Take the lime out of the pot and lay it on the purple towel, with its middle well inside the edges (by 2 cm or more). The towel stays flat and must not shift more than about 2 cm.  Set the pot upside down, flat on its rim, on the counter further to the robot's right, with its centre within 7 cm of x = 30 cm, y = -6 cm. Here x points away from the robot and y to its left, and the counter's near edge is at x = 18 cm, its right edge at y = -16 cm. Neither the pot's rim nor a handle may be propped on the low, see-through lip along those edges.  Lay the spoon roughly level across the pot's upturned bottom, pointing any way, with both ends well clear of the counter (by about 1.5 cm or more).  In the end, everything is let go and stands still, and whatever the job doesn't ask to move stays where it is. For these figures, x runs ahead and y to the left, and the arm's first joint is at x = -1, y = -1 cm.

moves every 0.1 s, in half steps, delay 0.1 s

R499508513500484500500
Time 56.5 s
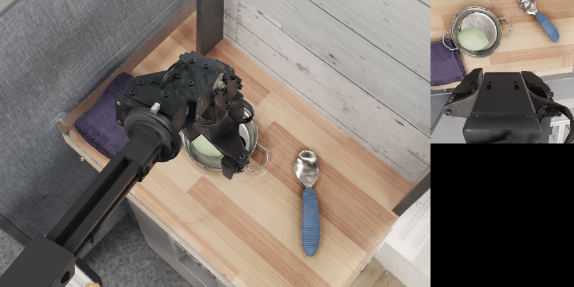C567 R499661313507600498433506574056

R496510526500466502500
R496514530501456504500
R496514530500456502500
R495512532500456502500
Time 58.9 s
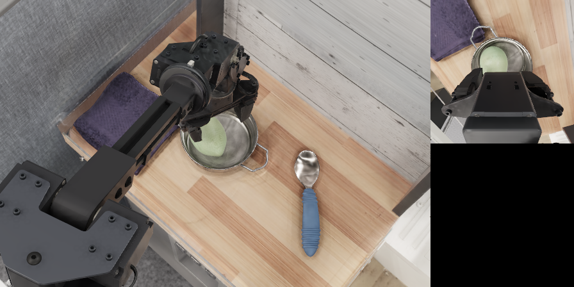C567 R499679327500600500410500456056

R493498504
R492500502
R492500502
R494498501
R495498503
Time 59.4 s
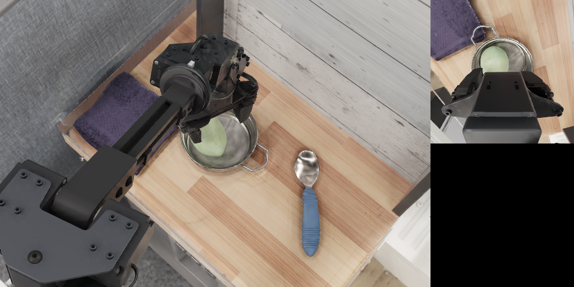C567 R499680327499600500410499456056

R495498503
R498500500
hold
hold
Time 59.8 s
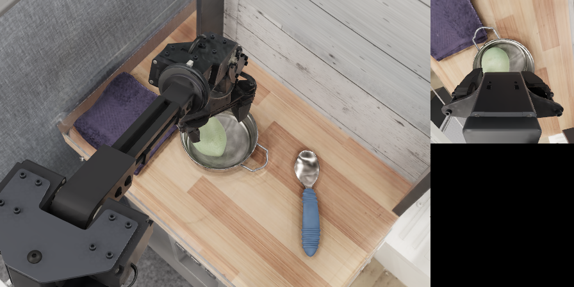C567 R499680327499600500411499455056

hold
R496514501
R494526501
R494530501
R496520501
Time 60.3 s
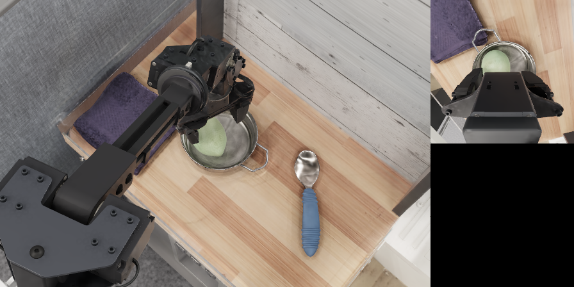C567 R498682328499600500411499454056

R498518498
R498518498
R500518498
R500516500
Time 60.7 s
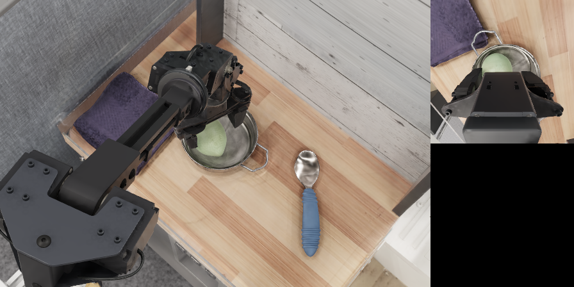C567 R498686328499600500411499454056

R500516500
R500514498
R500512498
R500508498500502500494
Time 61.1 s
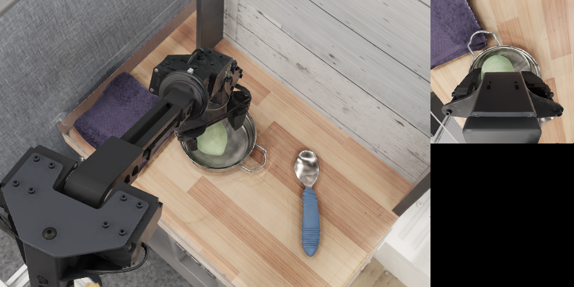C567 R498688328499600500411499454056

R500506500500502500494
R500504500500502500488
R500502500500502500488
R500500500500502500488
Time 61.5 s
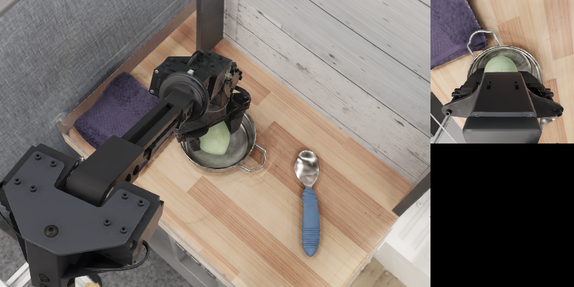C567 R498689328499600500411499453045

R500500500500502500488
R500500500500502500494
R500500500500500500494
R500500500500500500494
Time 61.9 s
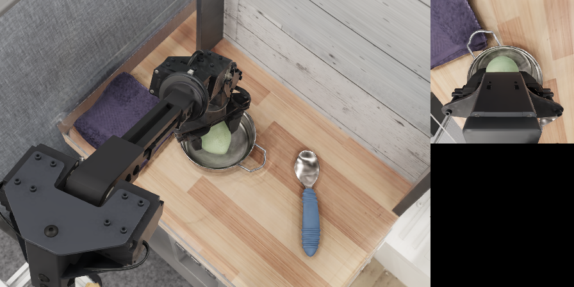C567 R498689328499600500411499453043

R500500500500502500504
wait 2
R500464502500498500500
R501426504
R476426510502490500500
R453438521507482496500
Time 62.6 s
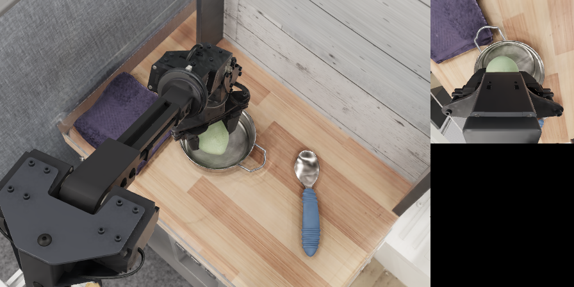C567 R496683327497600497412496453043

R452464515504482499500
R447484512502482500500
R437498510500480498500
R429500512500480500500
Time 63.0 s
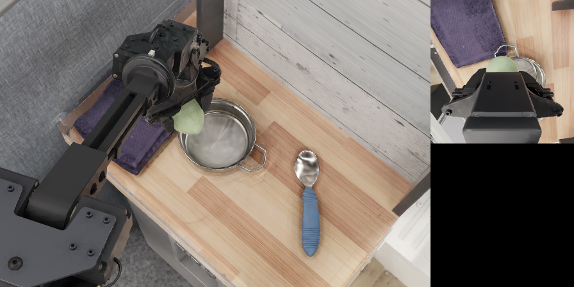C567 R487678330498600499418498443043

R432510509500478500500
R444512508502482500500
R455514508502484500500
R462512506500486500500
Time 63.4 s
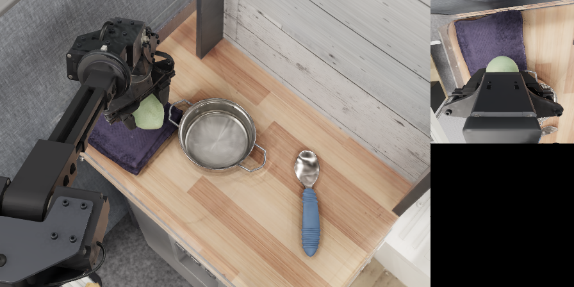C567 R476680332499600500426499433043

R476506503500492500500
R487514499498494500500
R496520499
R498520498498496498500
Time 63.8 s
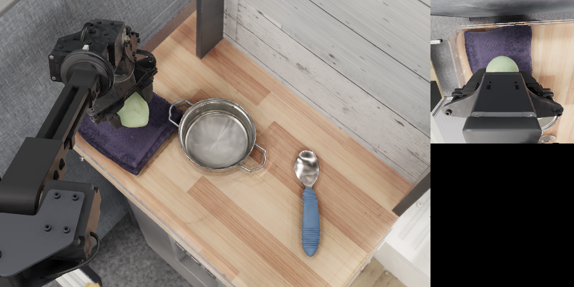C567 R472681333499600500429499429043

R498516500500494500500
R498516500500494500500
R500516498
R498516498500494500500
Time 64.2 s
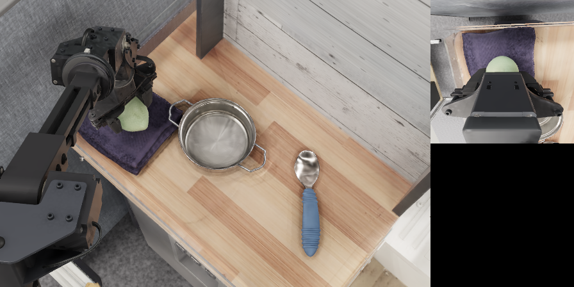C567 R471685333499600500430499429043

R498510498500494500500
R500504498
hold
hold
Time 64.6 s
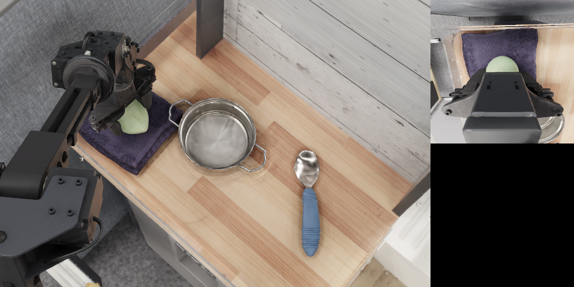C567 R471686333499600500431500428043

R500500500498498500514
R500500500500498500513
R504460501500498502510
R509420504503498505500
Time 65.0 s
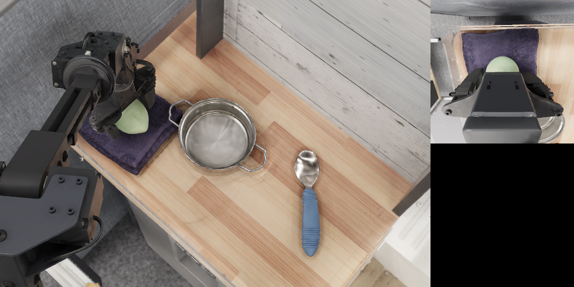C567 R471686332498600499432498427054

R534426496513498511500
R557444487522498518500
R564464482518504514500
R568482476514506515500
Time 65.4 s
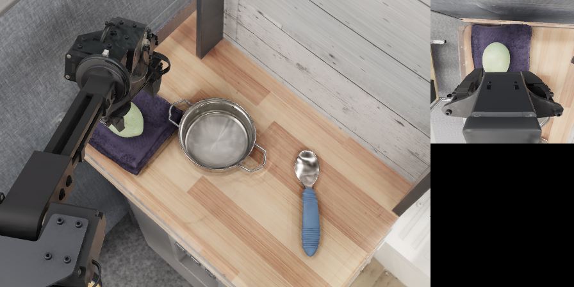C567 R475676331489599505437497423055

R572492475517502519500
R580496472517504519500
R582496473517506519500
R582498473515506521500
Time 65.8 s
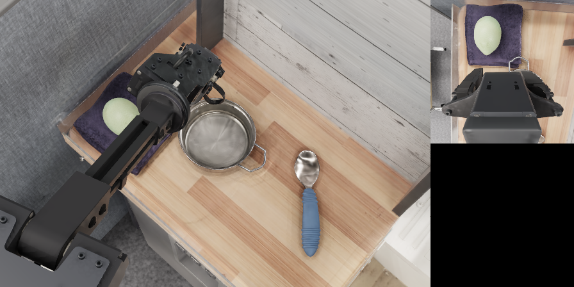C567 R487674327475595516440498420055

R582500473513506520500
R582500471513504520500
R576498475515504519500
R568498476512504518500
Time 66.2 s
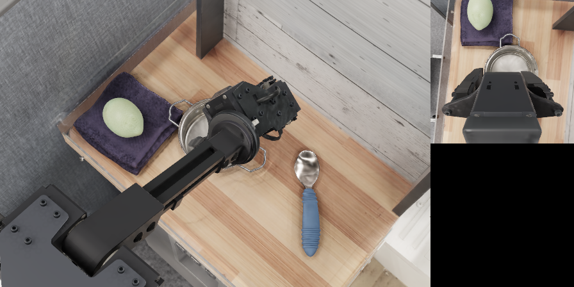C567 R499674322461589525441497419055

R555498481509504512500
R542508486508502510500
R532514489508502510500
R526516490506502509500
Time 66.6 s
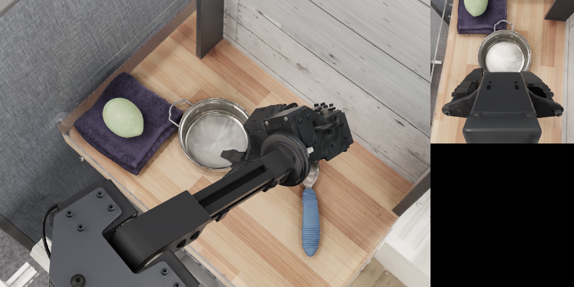C567 R507675319453583531442497419055

R523510491506502507500
R519508494506502507500
R519506494505502505500
R517506494503500505500
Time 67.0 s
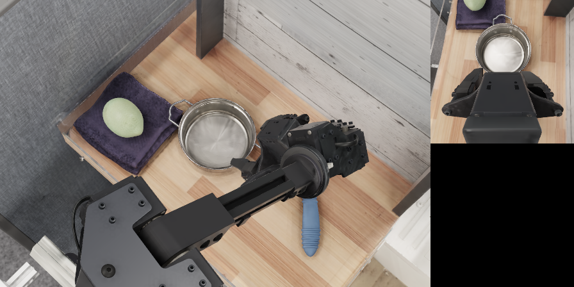C567 R510678318449579534442497419055

R517506494505500505500
R516504496
R513500495
R510496498
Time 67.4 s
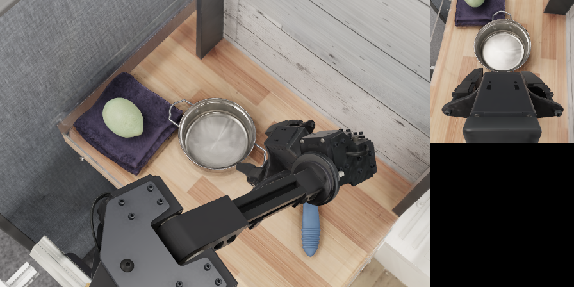C567 R511680318447577535442497418055

R508494498
R508494498
R508494498
R506498499
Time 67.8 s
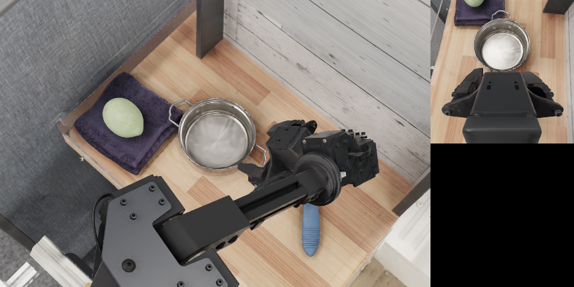C567 R512680318447577536442498419055

hold
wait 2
R494514501
R488524503
R486528501
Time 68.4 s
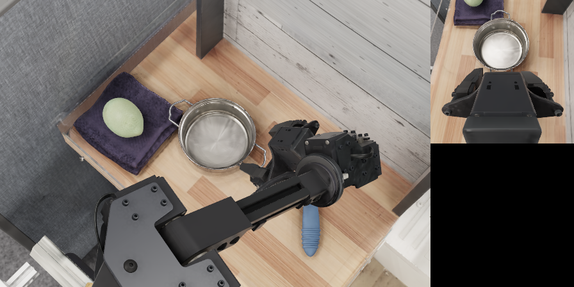C567 R512680318447577537442499419055

R486526501
R486522503
R488522503
R488520503
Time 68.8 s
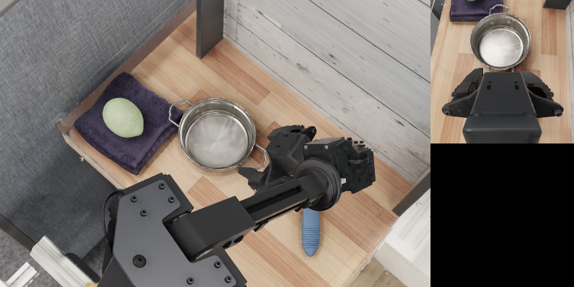C567 R512684318448576537441499419055

R486522503
R486520503
R486516503
R488514503
